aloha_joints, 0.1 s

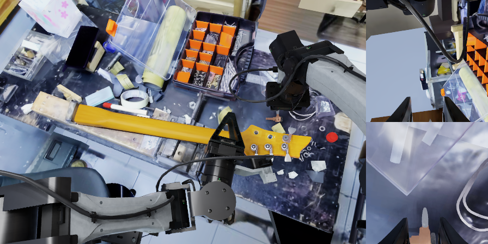R joints 28 132 106 -62 0 20, 400 -100 33, 3 1 -100, 13 -99 -1, 28. L joints -71 91 35 53 -68 94, 263 33 213, 100 -5 -3, -2 14 -99, 29. Camera 70 40 721, 32 16 -93, 20 -97 -10
[-1.232, 1.596, 0.603, 0.921, -1.184, 1.644, 0.30, 0.491, 2.310, 1.854, -1.084, 0.006, 0.357, 0.29]

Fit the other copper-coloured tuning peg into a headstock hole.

[-1.232, 1.596, 0.603, 0.921, -1.184, 1.644, 0.31, 0.488, 2.336, 1.833, -1.062, -0.001, 0.354, 0.28]
